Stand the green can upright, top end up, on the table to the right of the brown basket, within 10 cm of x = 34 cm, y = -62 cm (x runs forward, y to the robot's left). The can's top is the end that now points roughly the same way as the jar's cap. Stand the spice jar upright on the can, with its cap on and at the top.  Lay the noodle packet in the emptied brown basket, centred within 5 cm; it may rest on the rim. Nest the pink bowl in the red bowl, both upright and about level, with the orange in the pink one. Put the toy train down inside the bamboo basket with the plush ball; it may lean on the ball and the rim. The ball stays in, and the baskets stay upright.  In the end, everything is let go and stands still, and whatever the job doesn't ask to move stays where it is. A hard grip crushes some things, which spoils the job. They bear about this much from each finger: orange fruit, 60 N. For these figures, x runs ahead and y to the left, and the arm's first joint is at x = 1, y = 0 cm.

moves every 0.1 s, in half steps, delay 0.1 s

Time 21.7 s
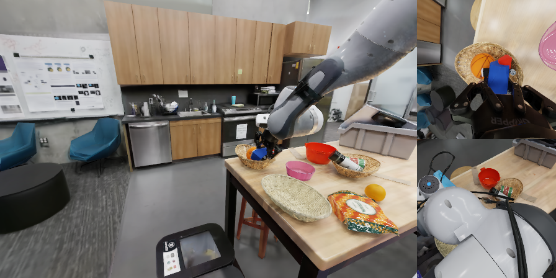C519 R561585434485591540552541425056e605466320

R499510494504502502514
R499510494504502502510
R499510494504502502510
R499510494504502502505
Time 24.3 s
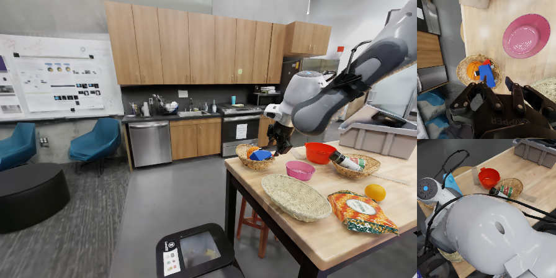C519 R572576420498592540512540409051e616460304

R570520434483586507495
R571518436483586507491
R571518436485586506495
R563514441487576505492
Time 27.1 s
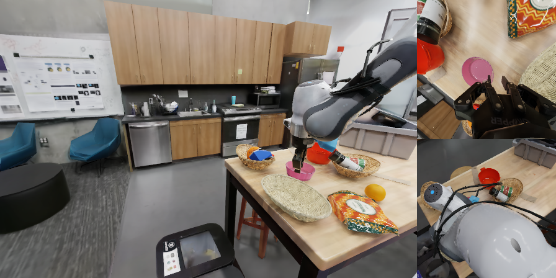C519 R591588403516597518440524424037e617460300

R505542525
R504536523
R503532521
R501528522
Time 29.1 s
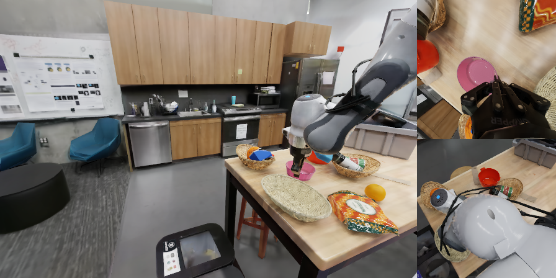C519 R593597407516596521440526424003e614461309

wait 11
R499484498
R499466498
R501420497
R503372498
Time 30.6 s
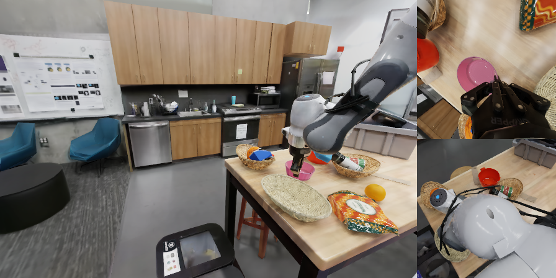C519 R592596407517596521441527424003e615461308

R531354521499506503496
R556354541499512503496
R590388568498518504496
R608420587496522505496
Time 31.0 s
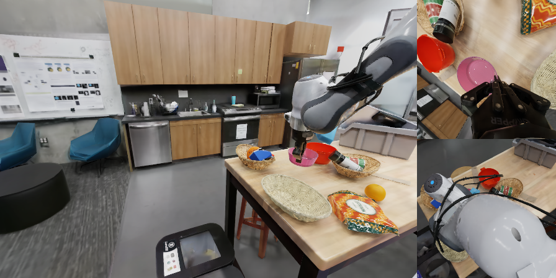C519 R598578414518596521436528429003e618460303

R620454604493524504496
R623476613493526504496
R619494621490526503496
R616502625490524503496
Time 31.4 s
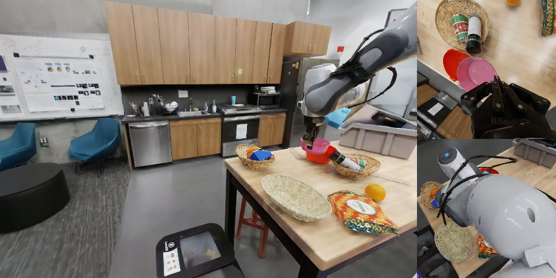C519 R618573429520596518426527439003e618462310

R602506616493522504496
R589506606493518504496
R562500580493514504496
R540494558496508505496
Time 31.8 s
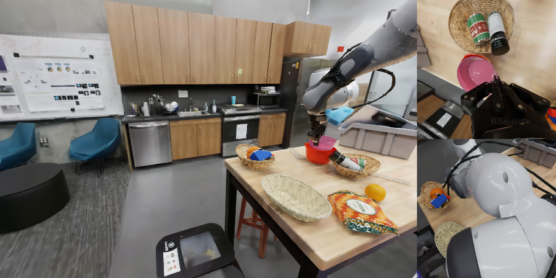C519 R632576443522597514419526447003e616466324

R517486534496504505496
R505482516497500506496
R498478504497498506496
R497476499497498506496
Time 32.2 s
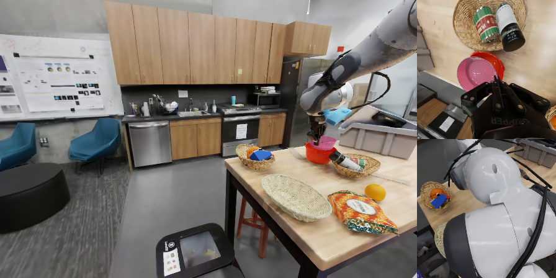C519 R636578449524596512418526450003e615469331

R498476497497498506496
R498476497497498506496
R498478497499498505496
R500484496
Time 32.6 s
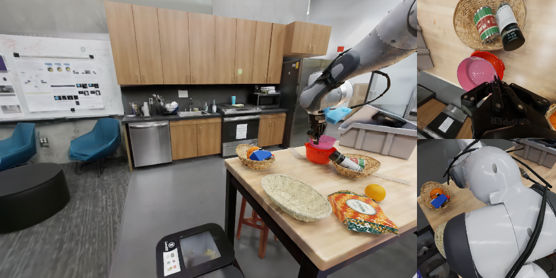C519 R636576450522597511417524449003e615469331

R498490492
R496494493
R496498493
R497502495
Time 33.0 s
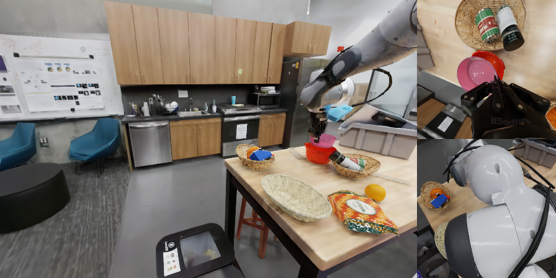C519 R636574449521597511417524449003e616469330

R499504494
R500504496
R500502496
hold
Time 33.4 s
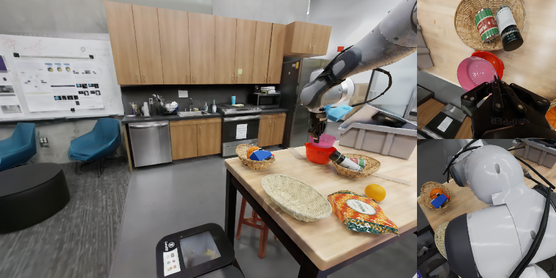C519 R635575449521597511418523449003e616469330

hold
hold
hold
hold
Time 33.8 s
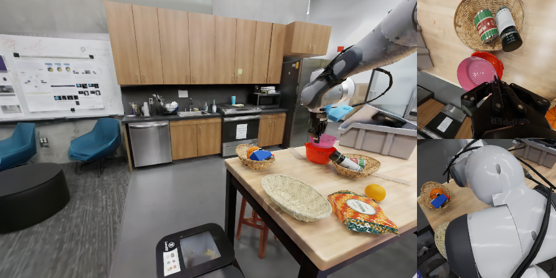C519 R635574448521597511417523449003e616469330

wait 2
R501524502
R501544502
R502556503500500500496
R501552506
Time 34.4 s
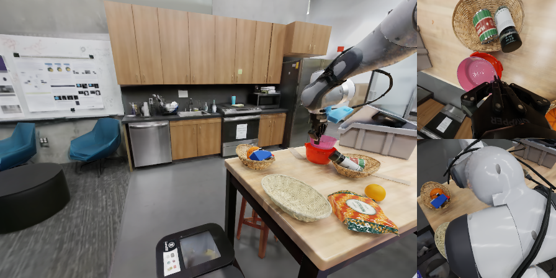C519 R635578447520597510418523448003e616469330

R503548510
R503542512
R501536513
R501532513500502500496
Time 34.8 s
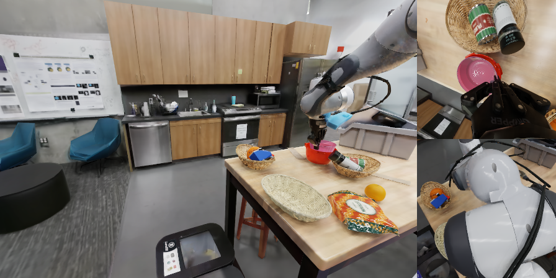C519 R635583447521597510418523448003e616470332

R501530513
R501526513
R502528515
R502528515
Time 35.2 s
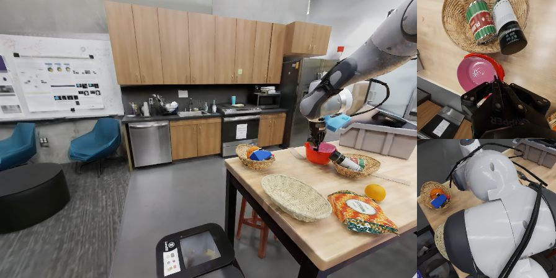C519 R636586447520597509418522448003e615471334

R501524513
R501520513
R500516512
R500512512502502499514
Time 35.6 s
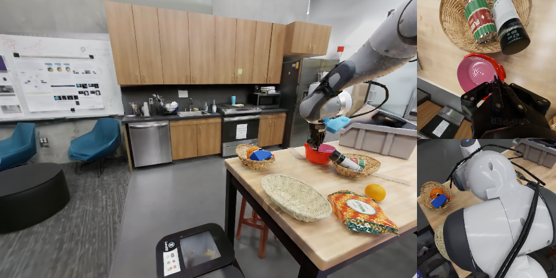C519 R636587447521597509418522447003e615471334

R500512512502502499506
R500512512502502499506
R499512510
R501510509
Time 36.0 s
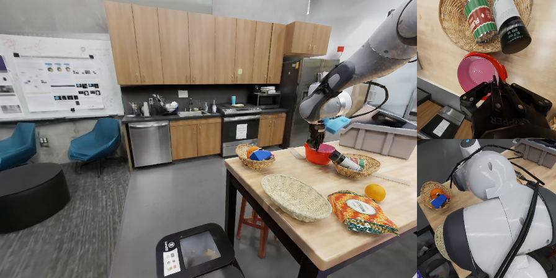C519 R636588448521597510418523448009e615472335

R501506506
R501502506
R501500506
R502498503
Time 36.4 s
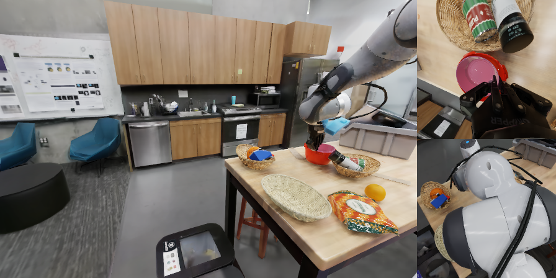C519 R635589448521597510417523448009e615472336

hold
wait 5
R499486498
R495474496
R490440490
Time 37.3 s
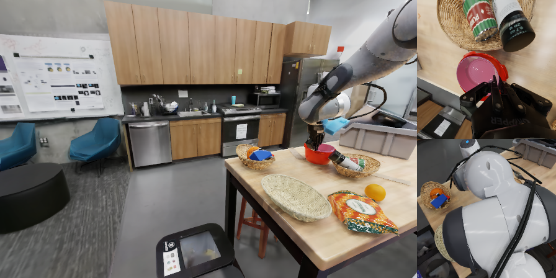C519 R636589449521597510417523449009e615472335

R483410482498502501500
R490396439499516505500
R501396398498530508500
R516420352498542513500
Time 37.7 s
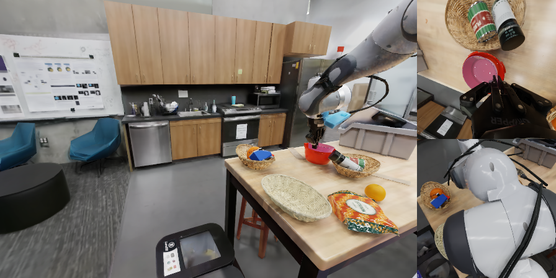C519 R635578447520598509414522454009e616469329

R526444318497548515500
R531470297498550517500
R529486287499552519500
R528496285499552519500
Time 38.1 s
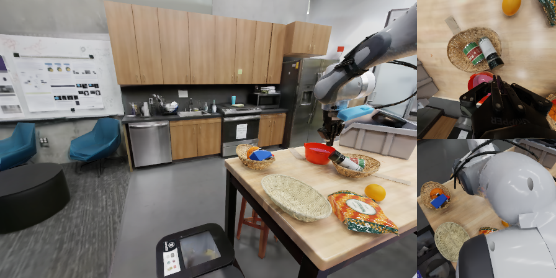C519 R641571425514599503403515479009e621463312

R526500286501550518500
R524516294501548518524
R522532302502546515524
R515548327503540512540
